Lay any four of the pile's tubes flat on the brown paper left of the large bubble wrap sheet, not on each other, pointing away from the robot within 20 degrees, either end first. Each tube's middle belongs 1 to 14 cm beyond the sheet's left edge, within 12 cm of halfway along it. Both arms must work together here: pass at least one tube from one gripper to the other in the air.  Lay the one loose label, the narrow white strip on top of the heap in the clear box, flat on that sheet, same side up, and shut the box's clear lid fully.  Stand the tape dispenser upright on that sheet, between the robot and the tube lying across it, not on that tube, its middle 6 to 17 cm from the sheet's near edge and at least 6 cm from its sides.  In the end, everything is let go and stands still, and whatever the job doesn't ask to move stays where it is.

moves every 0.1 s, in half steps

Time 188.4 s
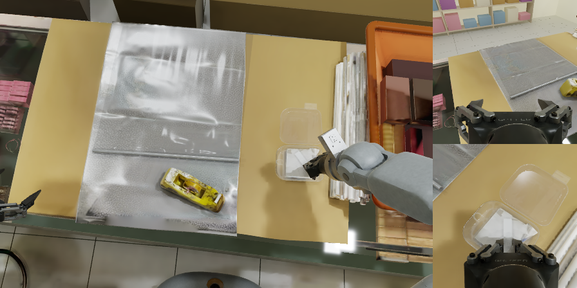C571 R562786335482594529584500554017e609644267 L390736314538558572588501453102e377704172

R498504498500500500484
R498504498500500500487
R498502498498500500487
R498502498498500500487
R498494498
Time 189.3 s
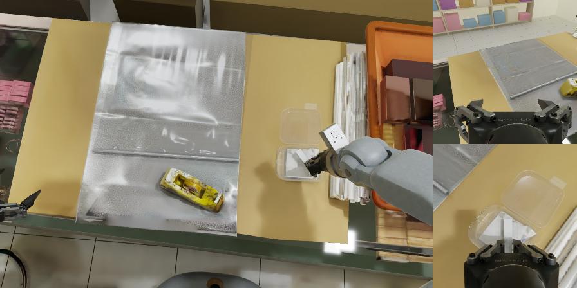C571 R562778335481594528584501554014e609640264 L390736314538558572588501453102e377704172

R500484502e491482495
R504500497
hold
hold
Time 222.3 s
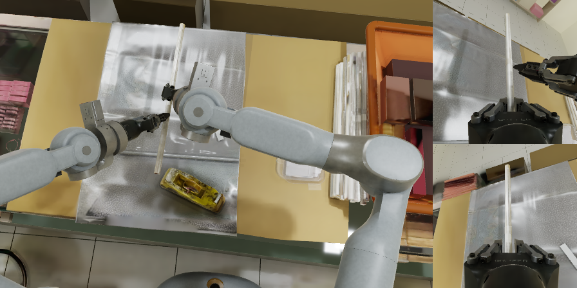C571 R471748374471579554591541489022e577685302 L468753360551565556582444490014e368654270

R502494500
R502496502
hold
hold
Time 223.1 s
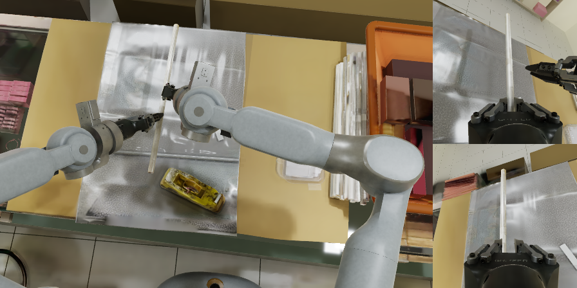C571 R471748374471579554591540489022e577685302 L460759362547568557586449490014e368653270

L311592550507488535490e510478503
L266596546508490543490e514474502
L239590528505492548490e514474502
L233570511503494550490e514474502
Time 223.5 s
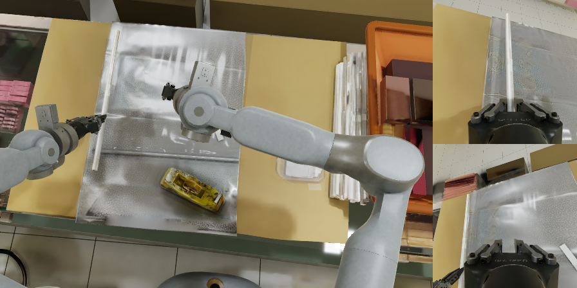C571 R471748374471579554591540489022e577685302 L414778369521576562597478493014e371648271

L252546494501498546490e514476500
L302524484499500536490e510480501
L375508490499500522490e508488499
L451500497499500510490e504494499
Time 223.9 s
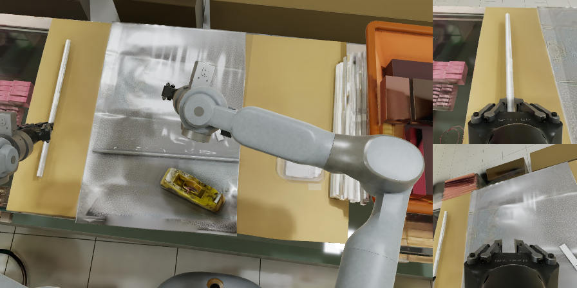C571 R471748374471579554591540489022e577685302 L380783366504579561600500493014e372645271

L490496501
hold
hold
hold
R531512506501500494500e514496496
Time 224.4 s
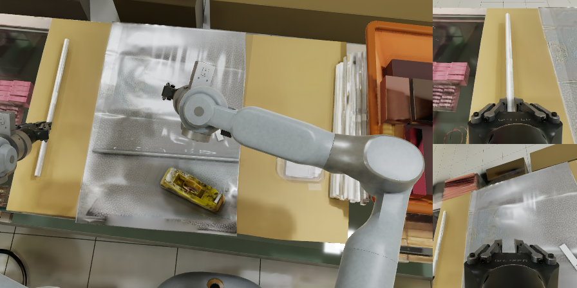C571 R471748374471579554591540489022e577685302 L379783366504579561600501493014e372645270

R616538520502500473500e544484483
R731570529502500445500e582470464
R827582523500500427500e609460444
R716552509497502454500e573474459
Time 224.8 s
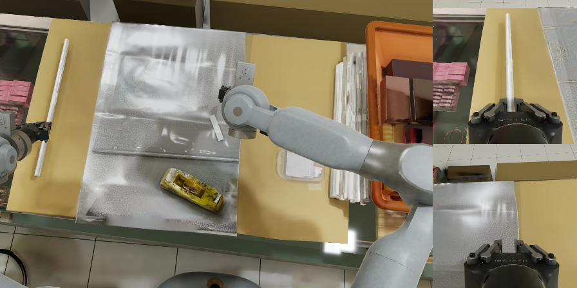C571 R512758379498583555599508491022e592680295 L379783366504579561600501493014e372645270

R738544486493504451500e571474449
R809542457484500434500e591466428
R739534465487508455500e571478443
R697520449487506464500e555482446
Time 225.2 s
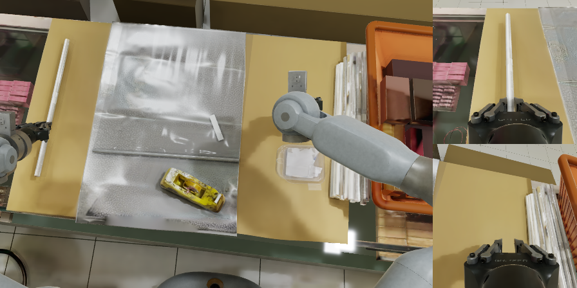C571 R566766373532582548595470489022e608675283 L379783366504579561600501493014e372645270

R699514435482500458500e556482441
R679516438485506466500e549488446
R564508470494502487500e519496479
R507502493
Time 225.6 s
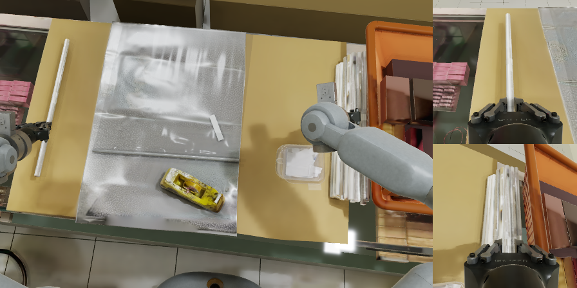C571 R592767365547578541587452490022e615673275 L379783366504579561600501493014e372645270

hold
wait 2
R501508496
R505516493
R508522489e494478501 L500510500
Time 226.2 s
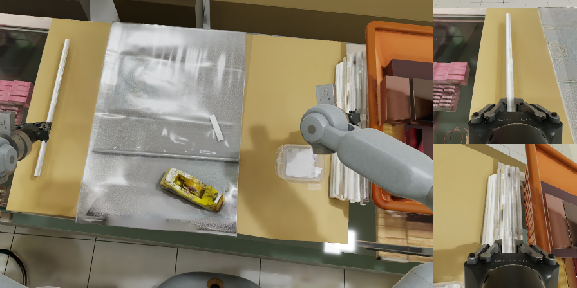C571 R592769364547578541587452490022e615673275 L379783366504579561600501493014e372645271

R512524486e492470503 L500518502
R511512494 L498524500
R508510497 L498522502
R506510499 L498520500
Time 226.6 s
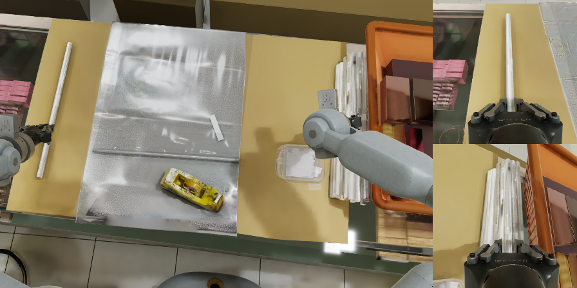C571 R594771363547578541587452491022e614670275 L379787366504579561600501492014e372648272

R506514499e491480505 L498514502
R508512497e487476508 L498510502
R508504501 L498506502
R504502499500500500478 L498504500500500500514
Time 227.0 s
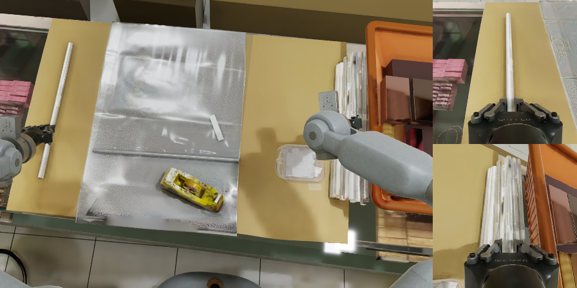C571 R595773363547578541587452491018e612667276 L379789367504579561600501492014e372649273

R502502500500500500478 L498502498500500500511
R502502500500500500487 L498502498500500498509
R502502498500500500488
R502502498500500500488
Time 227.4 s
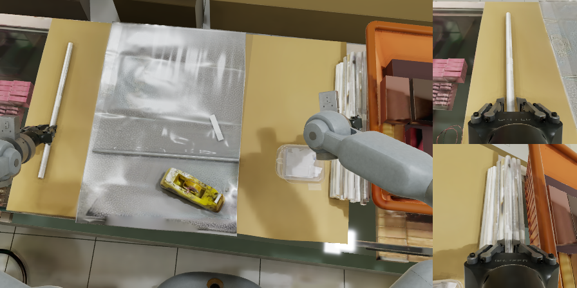C571 R595773363547578541587452491013e612667276 L379789366505579561600500492024e371649273

hold
hold
R498498500 L500492500
R496492501 L500482500
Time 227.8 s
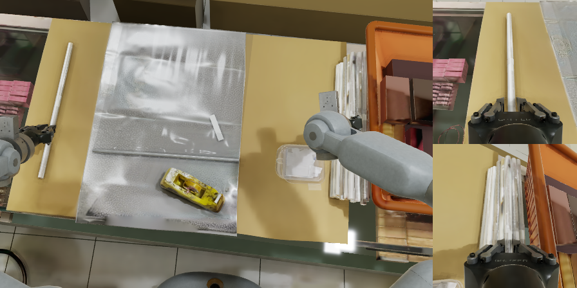C571 R595773363547578541587452491013e612666276 L379788366504579561600500492024e371649272

R496494501e491480505 L502486500
R494488503e487474506 L504492499
R492482503 L504494497
R491480505 L504492499
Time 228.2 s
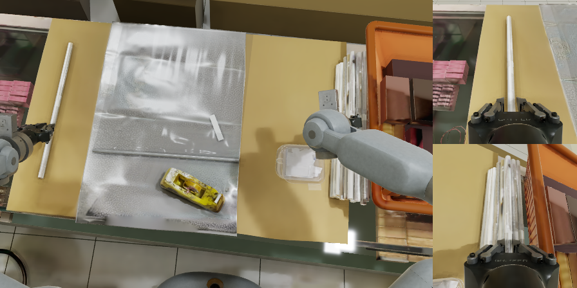C571 R594771363547578541587452491013e611663277 L379786366504579562600500492024e372647271

R490484503 L502494500
R491484505 L502496500
R489484506e487478506 L502496500
R491484505e485474506 L502494500
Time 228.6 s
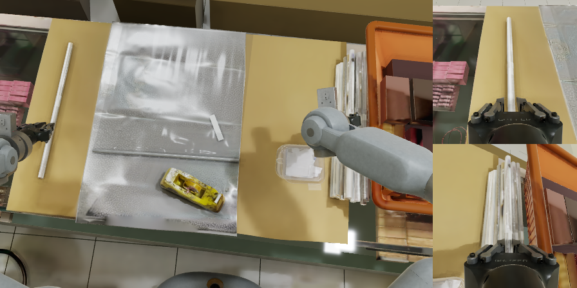C571 R592769363547578541587452491013e610661277 L379785367504579562600500492024e372647271

R495484505 L504496497
R494488503 L504496499
R494492503
R496496503 L502494500500500500536
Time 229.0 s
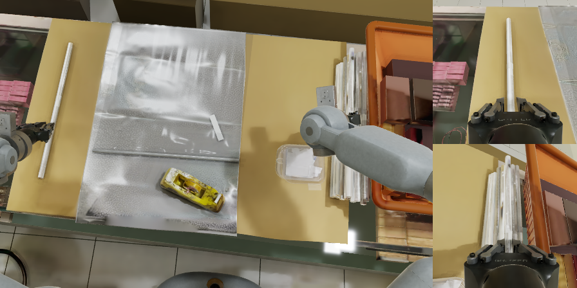C571 R592768363547578541587452491013e608659278 L379784366504579561600500492029e372646271

R498496502e488484504 L502492500500500500536
R498496502e487482506 L502490500500500500526
R498496502 L502490498500500500509
L502490498
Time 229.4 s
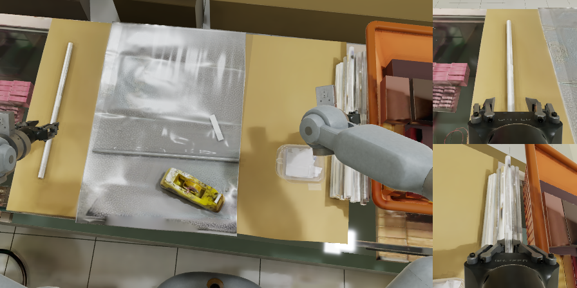C571 R592767363547578541587452491013e607657278 L379783366504579562600501492059e372645270

L502490500
L502490500
L504492499
Re490486503 L504498499
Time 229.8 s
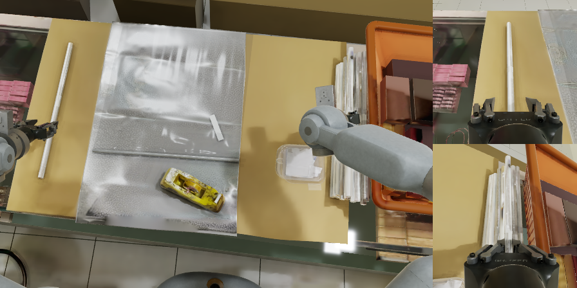C571 R591767363547578541587452491013e607657278 L379781367504579562600501493060e373643269

Re490486503
hold
hold
hold
L527494504501500494500e502498500
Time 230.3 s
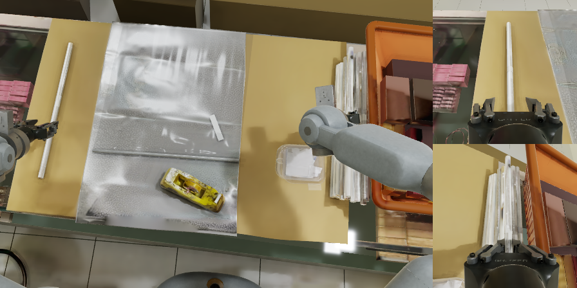C571 R591767363547578541587452491013e606655279 L380781367505579562600500493060e373643270

L595480516503498481500e503498504
L684460526503500465500e505498507
L755438517503504453500e510496511
L788422494498506448500e510496513
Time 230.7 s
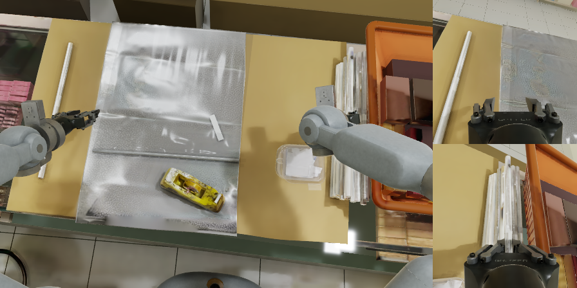C571 R591767363547578541587452491013e606655279 L411773371520574564597478494060e374643271

L788414464493510449500e510498513
L759414444491514453500e510498511
L701428436491512465500e507498509
L620456450493508479500e505498505
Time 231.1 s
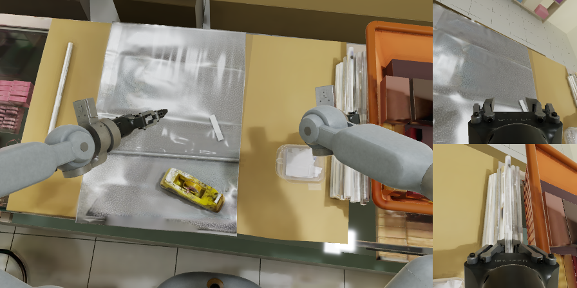C571 R591767363547578541587452491013e606655279 L462756362548567557585448491060e376642273

L549482477497504492500e502500502
L509498495
hold
hold
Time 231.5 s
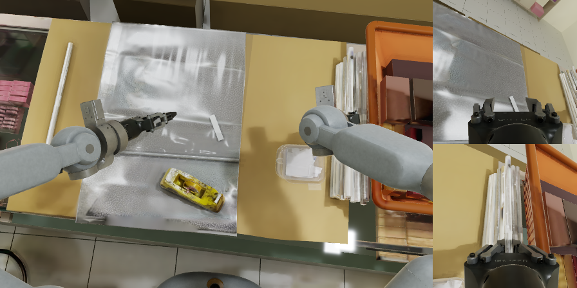C571 R591767363547578541587452491013e606655279 L468753360551566556583445490060e376642273

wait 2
R483500509501500504490e497502505
R432500530506498513490e484510518
R358498555514494524490e469524537
R289496565517492536490e453536553
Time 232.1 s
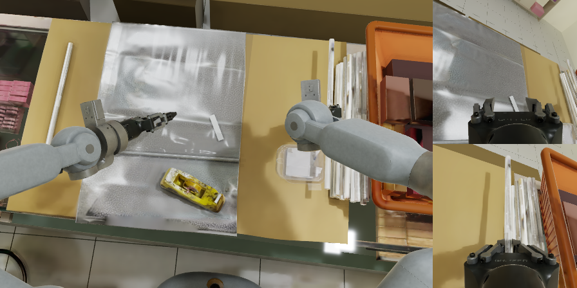C571 R572767370537580547593464490013e601659284 L469753359551566556583445490060e376642273

R238492560517492548490e440548561
R204482549514492557490e433558564
R191470527511494563490e426568561
R200458505506498566490e425572553
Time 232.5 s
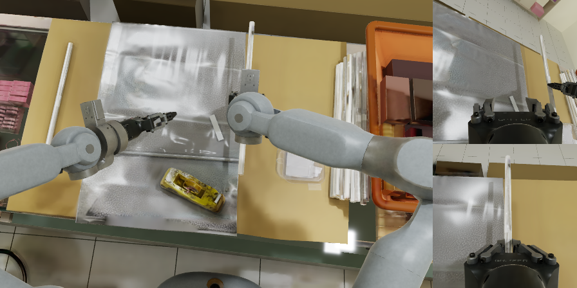C571 R513763378501583556600505491013e588669296 L469753359551566556583445490060e376642273

R229450487499502563490e428570545
R275444480496504555490e434564534
R331450480494502543490e449550524
R403468486496502527490e469532513
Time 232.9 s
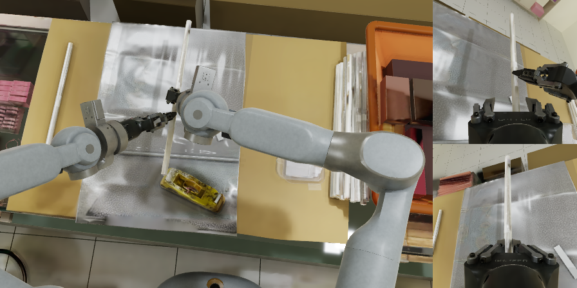C571 R472753375473580554592538489013e576680302 L469753359551566556583445490060e376642273

R465488495499502510490e488514504
R494500499
hold
hold
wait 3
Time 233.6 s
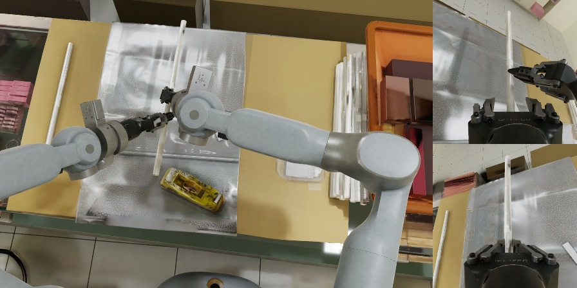C571 R469752374471579554591541489013e575682302 L469753359551566556583445490060e376642273

L500500500500500500460
L500500500500500500460
L500500500500500500460
L500500500500500500469
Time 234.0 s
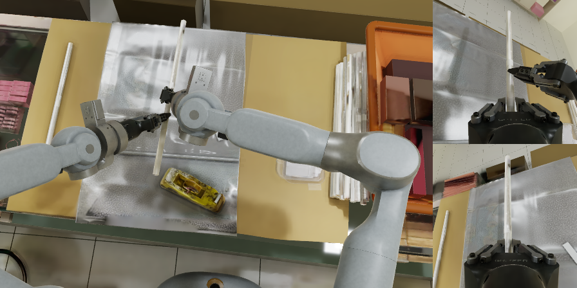C571 R469752374471579554591541489013e575682302 L469753359551566556583445490019e376642273

L500500500500500500481
L500500500500500500487
L500500500500500500487
L500500500500500500487
R500498500500500500514
R500496500500500500510
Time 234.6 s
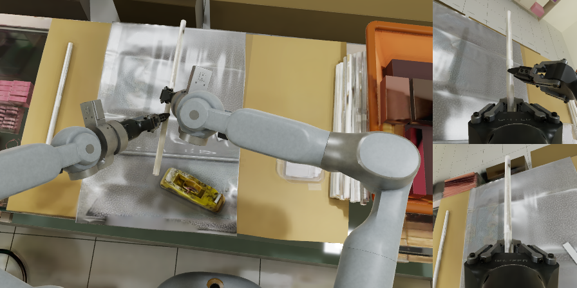C571 R469752374471579554591541489017e575682302 L469753359551566556583445490014e376643273

R502494500500500500508 Le478526491
R504492499e506522499 Le472534490
R506490501e506524499
R504492499
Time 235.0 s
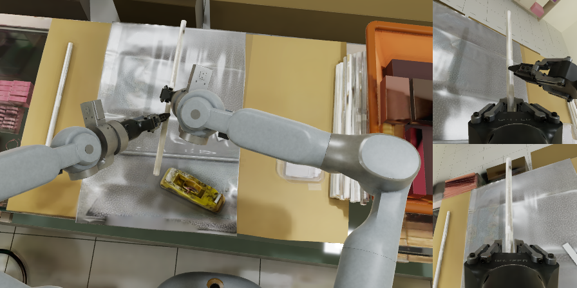C571 R469751374471579554591541489022e576684302 L469753359551566556583445490014e373646272

R506492499
R506492499 Le476532489
R508490501 Le474536488
R506488501
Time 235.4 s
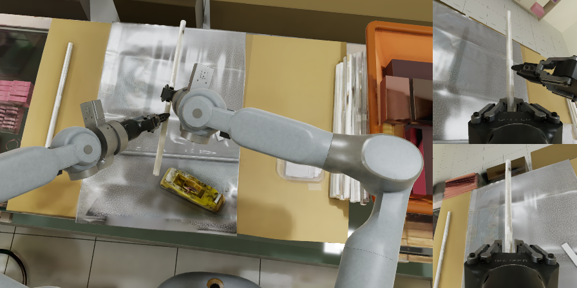C571 R470749374471579554590541489022e577684302 L469754359551566556583445490014e371649271

R506488501e504510499
R506490501e504512499
R504498499 Le485522492
Le485522492
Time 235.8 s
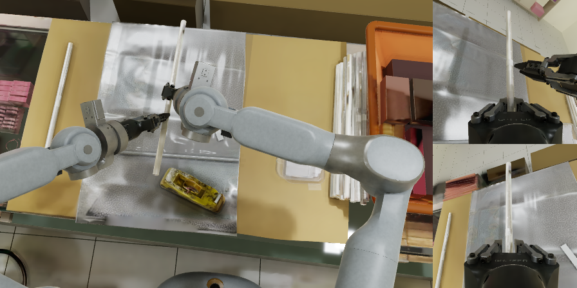C571 R471747374471579554590541489022e577685302 L469753359551566556583445490014e370651271

hold
hold
hold
L479512507503500504490e495504497
L427542525504496514490e500498498
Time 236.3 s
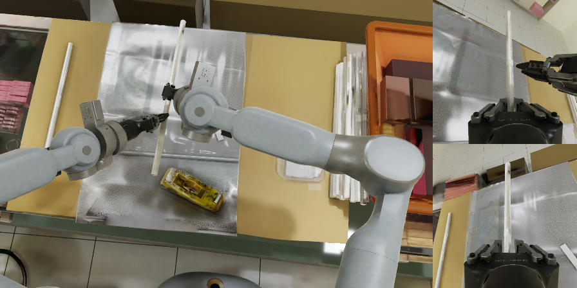C571 R471748374471579554590541489022e578685302 L465756360549566556584447489014e369651270

L354580541504490530490e504490499
L289598549508488543490e508482501
L247600539507490549490e510478501
L228590519504492554490e512478500
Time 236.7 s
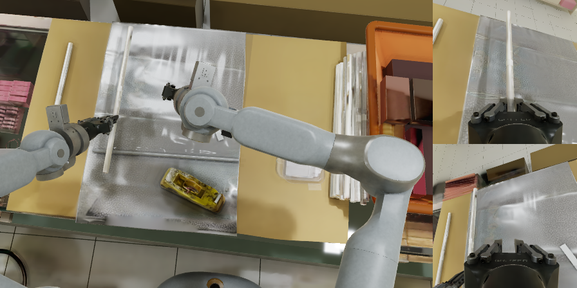C571 R471748374471579554591541489022e578685302 L423775367524575561597475492014e371648270

L242566503502496552490e510480499
L288540490500498542490e508484499
L363518492500498526490e506490497
L443504496499500510490e502496498
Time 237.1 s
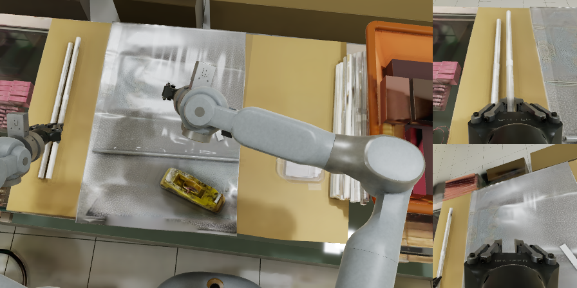C571 R471748374471579554591541489022e578685302 L387783365504579561600500493014e372645270

L488498502
hold
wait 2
R531510508501500492500e512494496
R621536523504500471500e544478483
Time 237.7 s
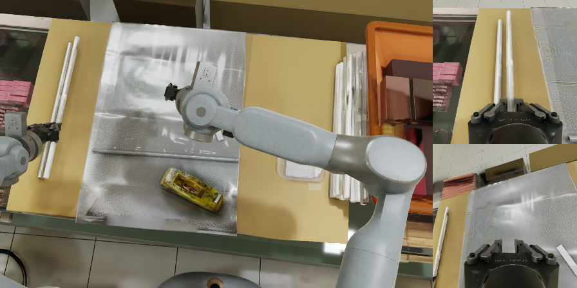C571 R476750375475580555593536490022e580684300 L386783366504579561600500492014e372645270

R738564538504500445500e583458462
R840578533501502425500e612446439
R727546516499502452500e575464457
R745538487493504452500e575466447
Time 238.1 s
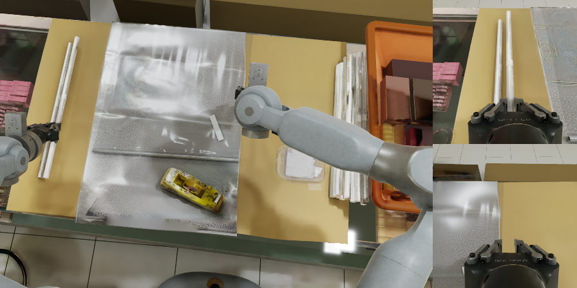C571 R529761380508583555599496490022e597677291 L386783366504579561600501493014e372645270

R823538457485502436500e596456421
R752532465487508453500e572472439
R702520446487506464500e556478443
R706512430482502460500e557478435
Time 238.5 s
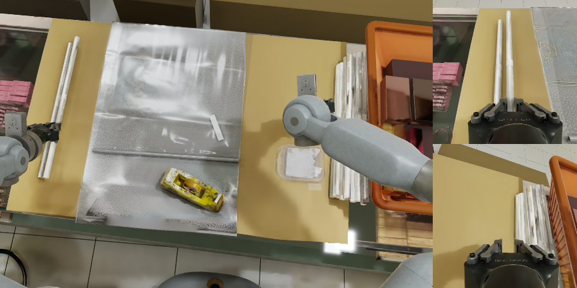C571 R580767370538580546592461491022e610671280 L386783366504579561600501493014e372645270

R686514432483508468500e550486442
R566504470494502489500e519492477
R509496495
hold
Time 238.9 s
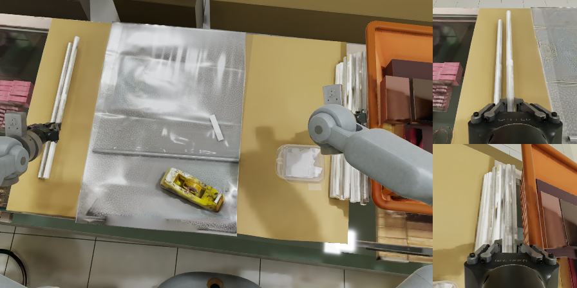C571 R596768364547578541587452491022e616669273 L386783366504579561600501493014e372645270

hold
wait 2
R504506497
R507514495
R509520491e493484505 L500510500
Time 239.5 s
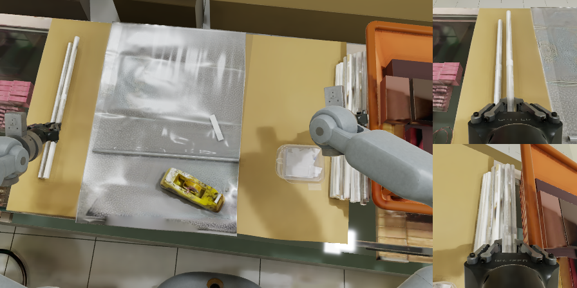C571 R597769364547578542588453491022e616669273 L386783366504579561600501492014e372645270

R509522491e489480508 L500518500
R507512495 L498524500
R506508499 L498522502
R504510499 L498518502
